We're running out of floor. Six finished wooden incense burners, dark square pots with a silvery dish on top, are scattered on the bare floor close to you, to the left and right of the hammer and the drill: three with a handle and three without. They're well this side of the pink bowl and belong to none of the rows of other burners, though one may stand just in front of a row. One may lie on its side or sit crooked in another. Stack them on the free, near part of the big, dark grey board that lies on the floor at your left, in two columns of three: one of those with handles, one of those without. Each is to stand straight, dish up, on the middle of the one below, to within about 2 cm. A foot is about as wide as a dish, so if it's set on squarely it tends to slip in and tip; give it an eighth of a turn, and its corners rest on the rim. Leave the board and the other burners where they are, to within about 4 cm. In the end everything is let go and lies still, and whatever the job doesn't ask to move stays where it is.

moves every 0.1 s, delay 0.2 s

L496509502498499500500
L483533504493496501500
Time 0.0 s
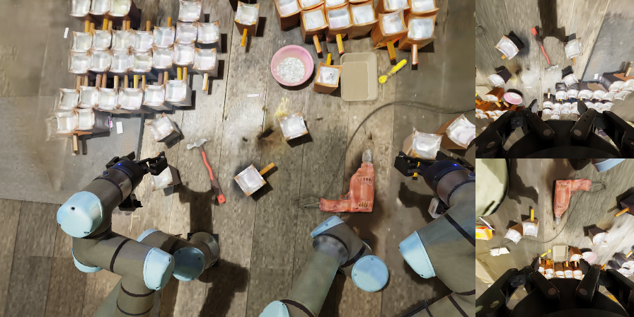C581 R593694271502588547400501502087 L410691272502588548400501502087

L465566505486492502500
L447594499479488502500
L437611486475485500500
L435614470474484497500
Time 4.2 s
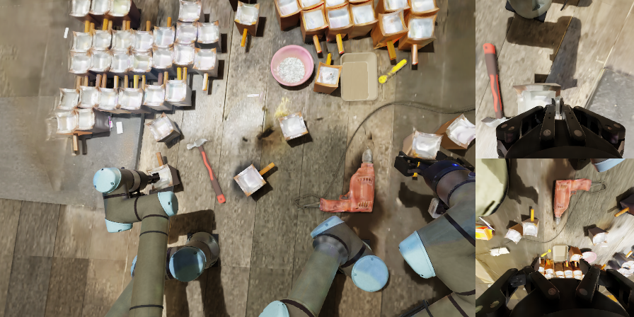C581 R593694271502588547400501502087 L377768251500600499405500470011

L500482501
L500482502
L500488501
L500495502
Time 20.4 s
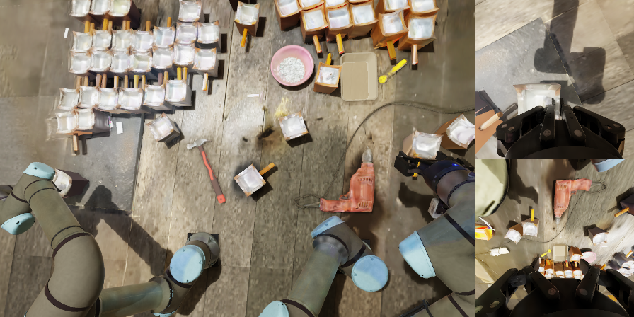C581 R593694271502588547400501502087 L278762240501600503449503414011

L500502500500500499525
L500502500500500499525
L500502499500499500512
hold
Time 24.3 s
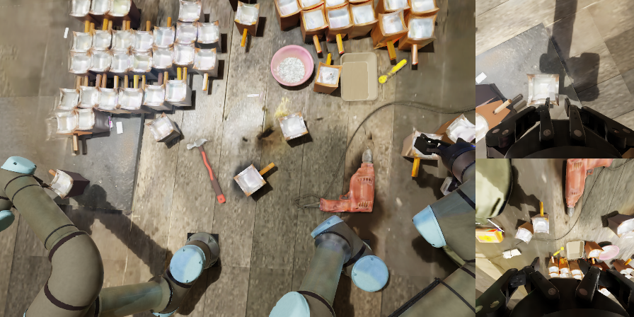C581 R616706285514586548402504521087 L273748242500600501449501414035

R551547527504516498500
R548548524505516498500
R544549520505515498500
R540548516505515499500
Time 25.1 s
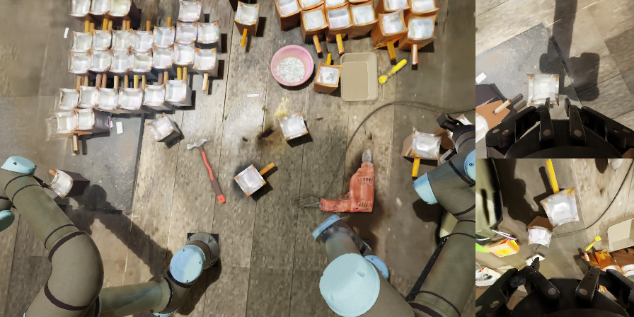C581 R648739300537579549417504556087 L273748242500600501449501414035

R516530500505510499500
R512524499504508500500
R508518498503506500500
R505511498502504500500
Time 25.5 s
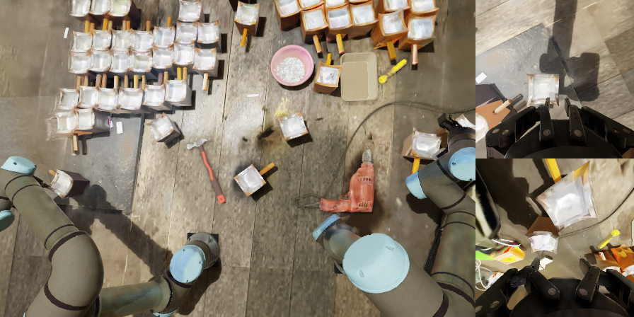C581 R654750301544575549425501566087 L273748242500600501449501414035

R502505499
R501502500
hold
hold
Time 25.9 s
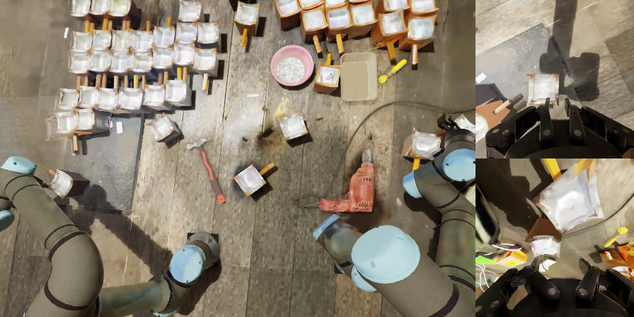C581 R656753300546574549427500569087 L273748242500600501449501414035

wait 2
R501505501500499500460
R502510503500499500460
R502514504500499500460
R502514504500500500464
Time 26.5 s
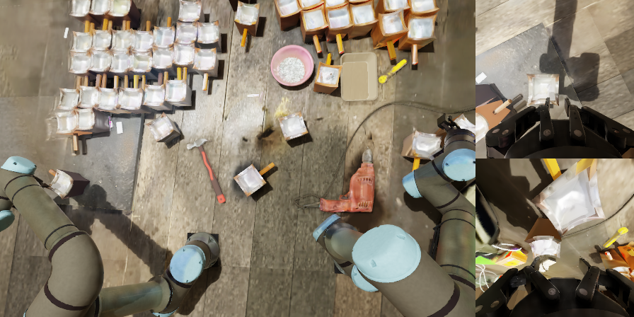C581 R656755301545574549427500568062 L273748242500600501449501414035

R502514504500500500480
R502514504499500500488
R502514504
R503513505
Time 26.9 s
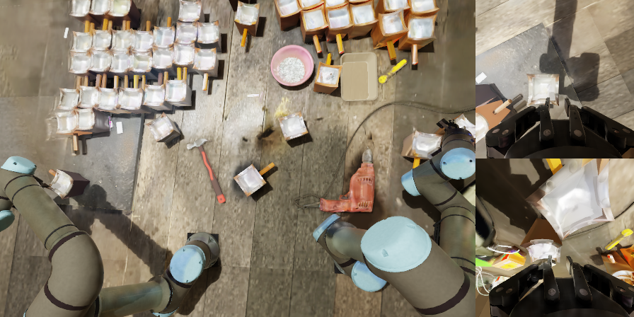C581 R657760302545574549427500568034 L273748242500600501449501414035

R504513505
R504513505
R503513504
R503512504
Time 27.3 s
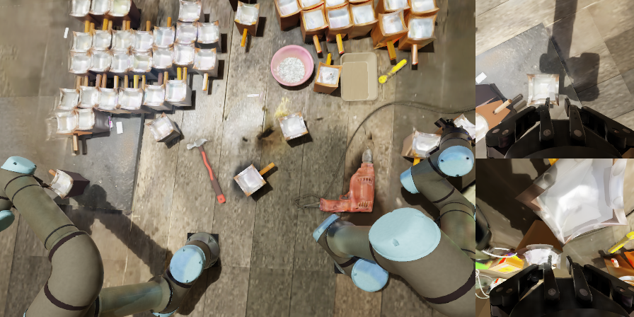C581 R658764303545575549427500568034 L273748242500600501449501414035

R502508503
R502505503
R501505503
R501504502501499500465
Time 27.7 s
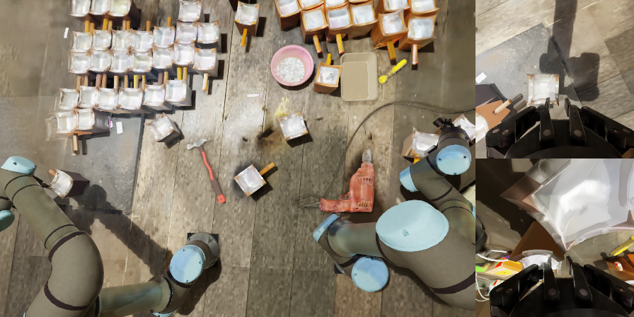C581 R659768304545575549427500568034 L273748242500600501449501414035

R500502501501499500465
R500500500500500500466
R500500499499500500482
R500501499499500500488
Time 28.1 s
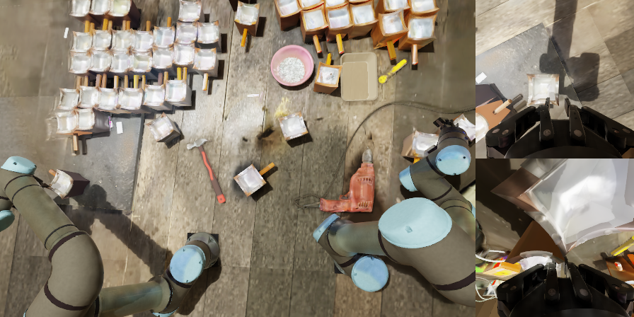C581 R660769305545574550426500568011 L273748242500600501449501414035

R499501499500500500488
R499501500500500500488
hold
hold
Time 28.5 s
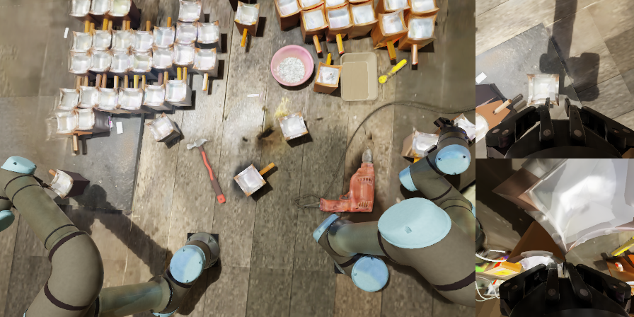C581 R660768305546574549427500568011 L273748242500600501449501414035

hold
hold
R500494500
R500488500
R500483500
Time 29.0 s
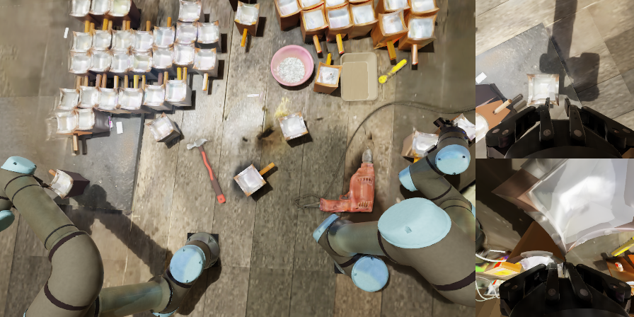C581 R659769305545575549426500568011 L273748242500600501449501414035

R501481501
R501481501
R501481501
R501487501
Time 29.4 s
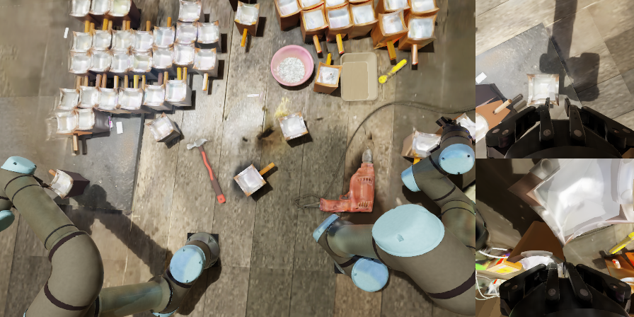C581 R659763305545575549426500568011 L273748242500600501449501414035

R501493501
R501497501
R501497501
R501498501
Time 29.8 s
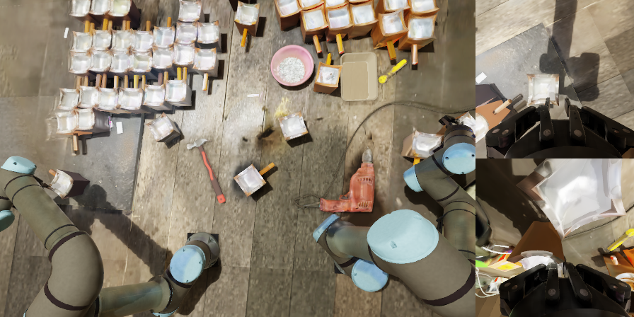C581 R659760305545575549426500568011 L273748242500600501449501414035

hold
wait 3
R495497506500498500490
R481490523500493500490
R459479546500485500490
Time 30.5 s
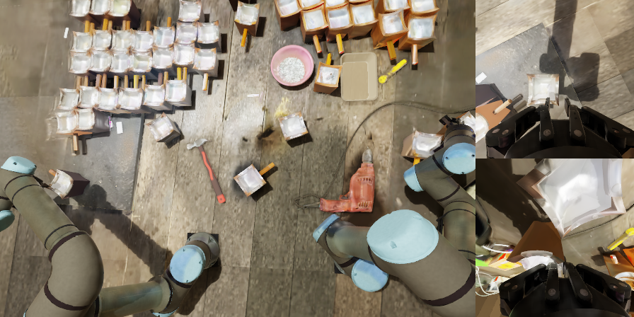C581 R659760305545574549426500567011 L273748242500600501449501414035

R432466567499477500490
R406453579499471500490
R378441583499466500490
R415459552499477500490
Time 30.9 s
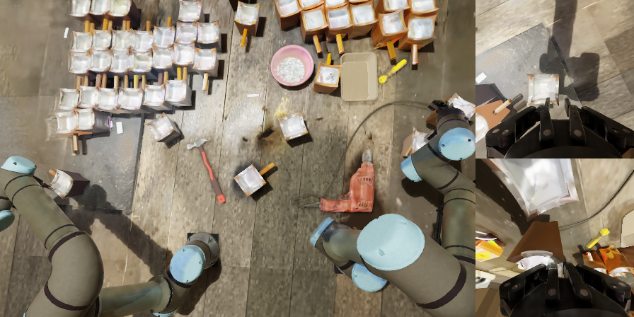C581 R633747330528575560409501542011 L273748242500600501449501414035

R399454545499475500490
R376445538499471499490
R388449534500474499490
R385448518500475499490
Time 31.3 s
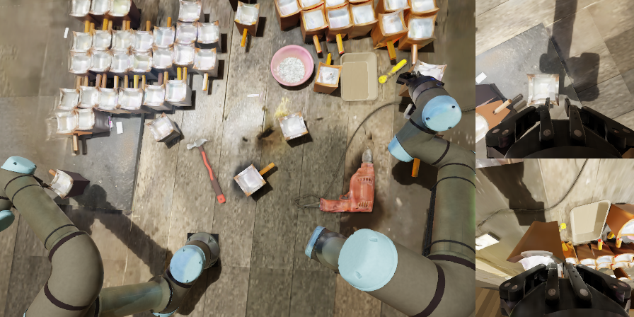C581 R598731347509576565401501513011 L273748242500600501449501414035

R372443505499473500490
R383447503500475500490
R394451489500477500490
R395451478500477500490
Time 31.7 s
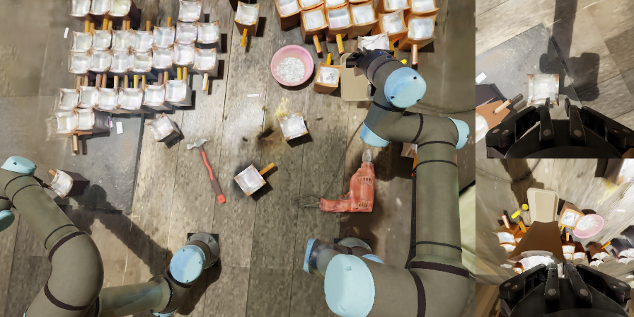C581 R553710352488576564402502479011 L273748242500600501449501414035

R406455480500480500490
R427464476500485500490
R440470477500487500490
R439469476501487500490
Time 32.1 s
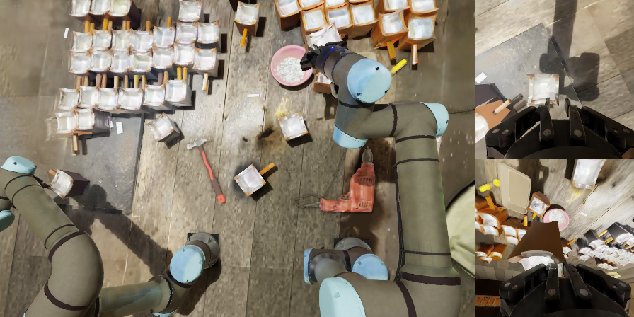C581 R521695345473576559410502456011 L273748242500600501449501414035

R475487488500494500490
R494497496
hold
hold
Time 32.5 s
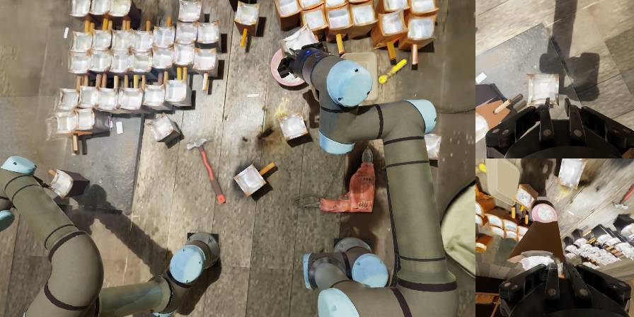C581 R510689341468576557414502449011 L273748242500600501449501414035

hold
R492501501500498500490
R468504503500494500490
R430510505500487500490
R390519502500480500490
R356528492501473500490
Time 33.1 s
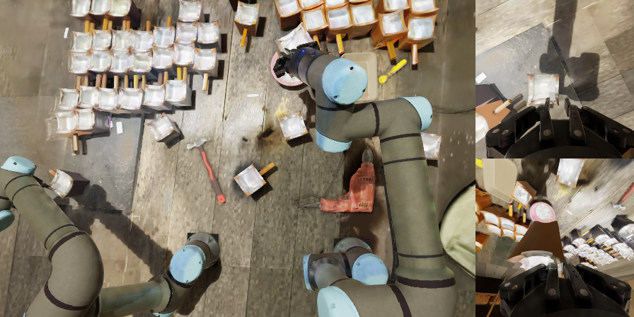C581 R500690342464576554418502443011 L273748242500600501449501414035

R398521490500481500490
R382527477500479500490
R355538457500474500490
R369535459500477500490
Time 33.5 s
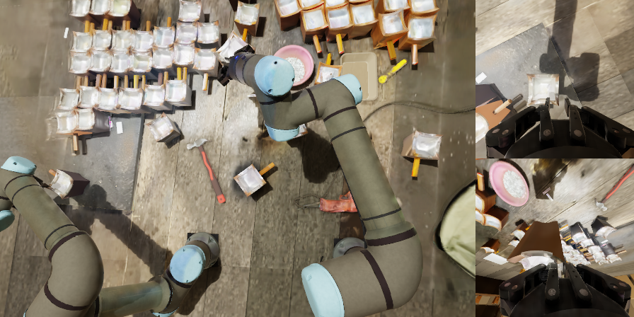C581 R460698340452576544435502424011 L273748242500600501449501414035

R367541440500476500490
R353551413500473500490
R368546419501475500490
R380551404500476500490
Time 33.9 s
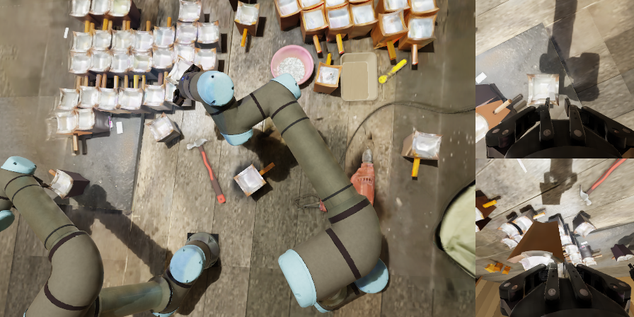C581 R403713318439575525465502406011 L273748242500600501449501414035

R379559381500474501490
R392552391500477501490
R414551389500480501490
R423552382500480500490
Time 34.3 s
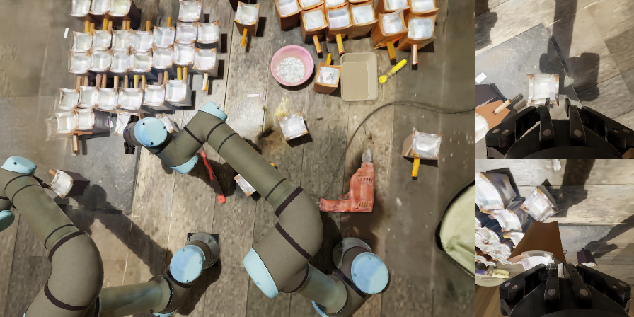C581 R358733278434575504496503400011 L273748242500600501449501414035

R432547393500482500490
R453539410500485500490
R466534423500488500490
R465534420500487500490
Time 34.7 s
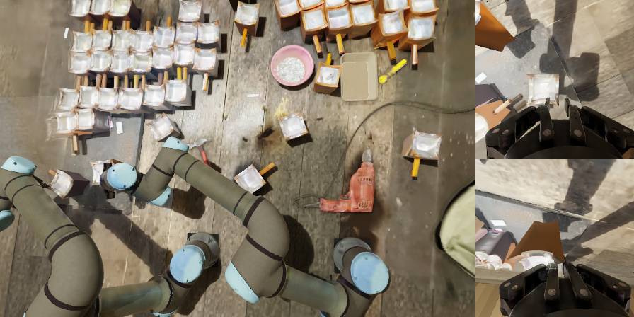C581 R338747247434574493515503401011 L273748242500600501449501414035

R486516465500495500490
R497505492
R500502499
hold
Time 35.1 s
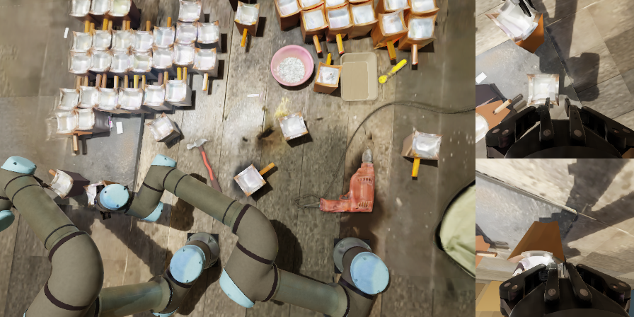C581 R329755228435574485525503403011 L273748242500600501449501414035

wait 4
R500504500
R500507501
R500510501
R500512501
R500511501
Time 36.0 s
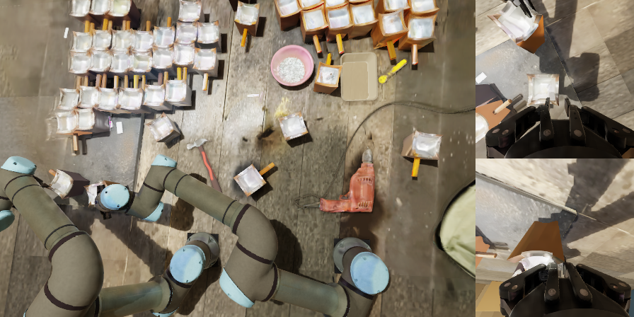C581 R328757228435574485525503403011 L273748242500600501449501414035

R501510501
R501507500
R501506500
R500504501
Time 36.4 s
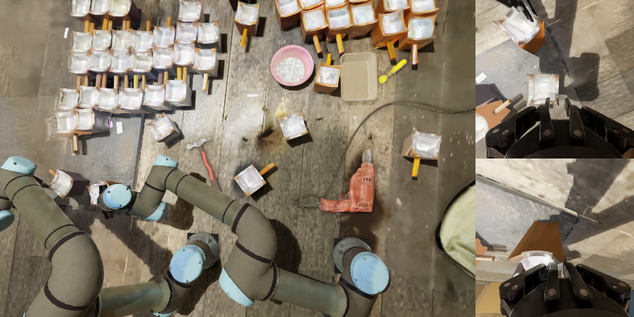C581 R329760228435574485525503403011 L273748242500600501449501414035

R500505501
R500503501500500500524
R500502501500500500524
R500501501500500500524
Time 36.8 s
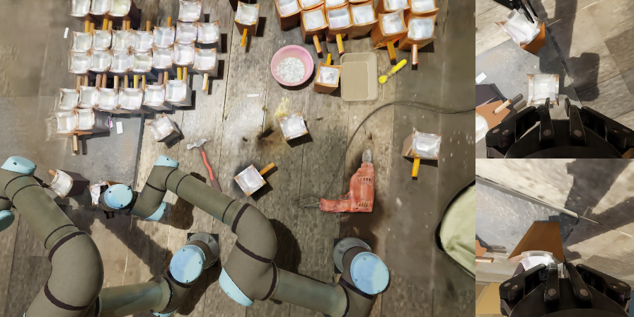C581 R328761228435574485525503403011 L273748242500600501449501414035

R500501501500500500515
hold
hold
hold
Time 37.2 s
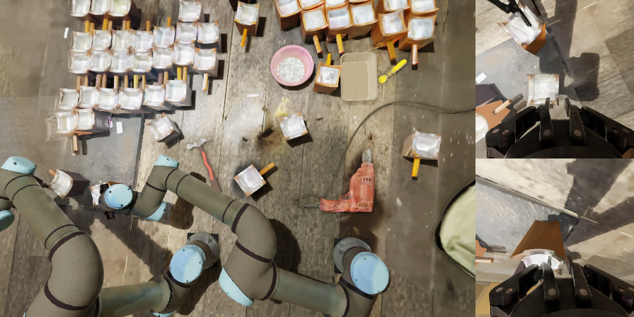C581 R328761228435574485525503403035 L273748242500600501449501414035

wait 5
R502495500
R504490501
R506486501
R506485501
R506486501
R506485501
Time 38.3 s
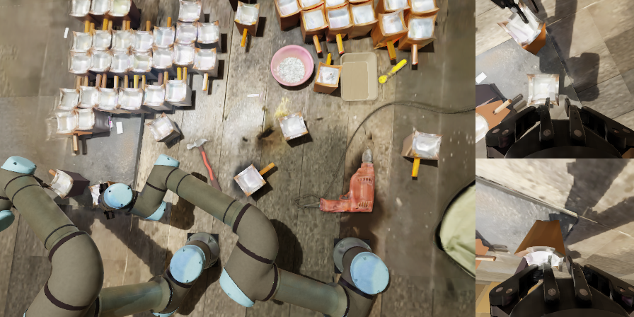C581 R330757228435574485525503403035 L273748242500600501449501414035

R506485501499500499500
R506485501
R506485501498500500500
R505483501
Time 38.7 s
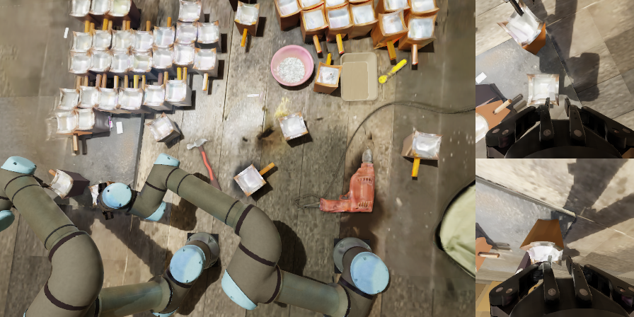C581 R332753229435575485525502403035 L273748242500600501449501414035

R506485500498500500500
R506485500
R504490500
R502495500
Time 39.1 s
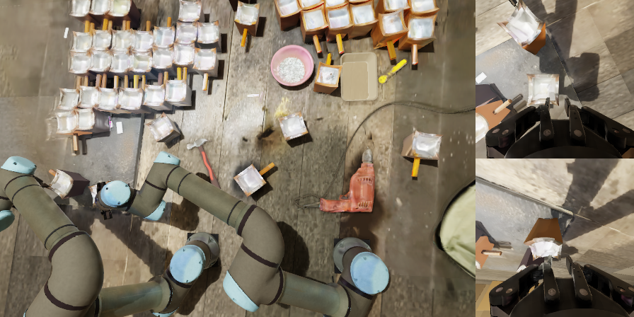C581 R334748229435574483525500403035 L273748242500600501449501414035

hold
hold
R504493508500501499500
R515475532501505499500
R534449567503510499500
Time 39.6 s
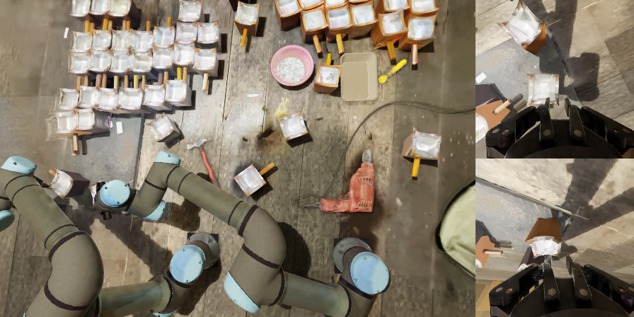C581 R334747229435574483525500403035 L273748242500600501449501414035

R558422601504516498500
R545444573503512498500
R563432584503515498500
R592416598504519497500
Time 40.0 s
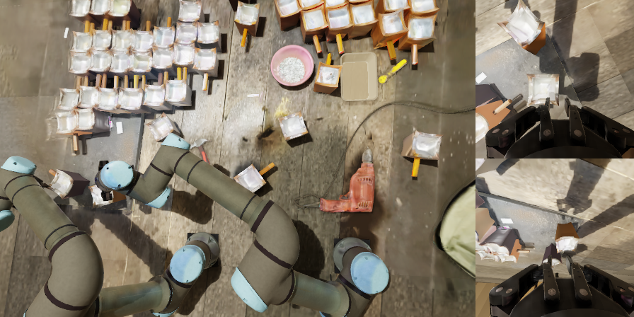C581 R351724258435576496510503401035 L273748242500600501449501414035

R584424588504517497500
R602419582504519497500
R633409581504523496500
R620418571504521496500
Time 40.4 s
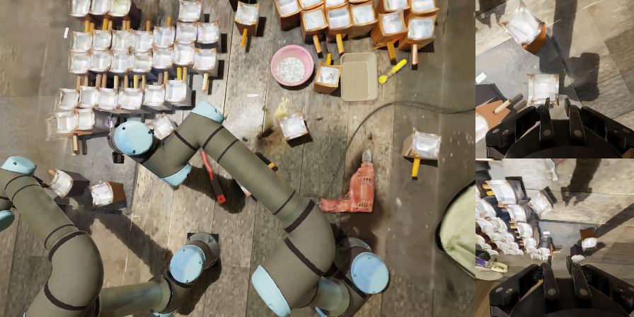C581 R377701285439578511491508401035 L273748242500600501449501414035

R631420553504521495500
R654417539504524494500
R640425533504522496500
R637435509503522495500
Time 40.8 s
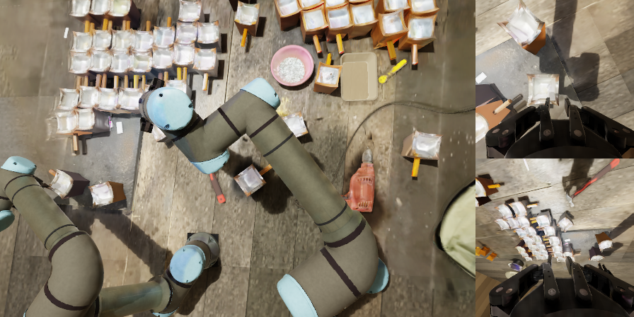C581 R432666310451580533462514409035 L273748242500600501449501414035

R648437491503524494500
R632443490502521495500
R618454472502520495500
R617459456501522495500
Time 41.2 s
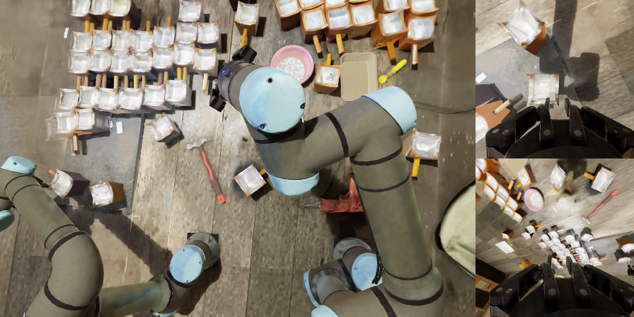C581 R485642309468581549438521424035 L273748242500600501449501414035

R604463460502519495500
R584474454501517496500
R576480449501516495500
R590476432501521495500
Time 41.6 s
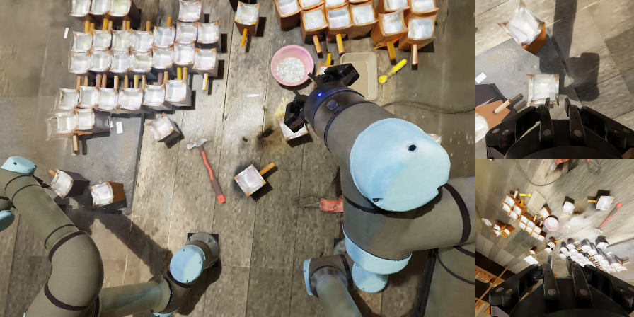C581 R516631296483582555426526438035 L273748242500600501449501414035

R561486446501515496500
R535493466500509498500
R514498485500504499500
R503500496
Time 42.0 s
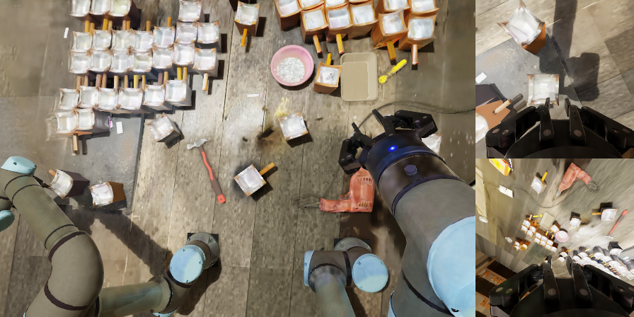C581 R542624275499582558416531456035 L273748242500600501449501414035

hold
hold
hold
hold
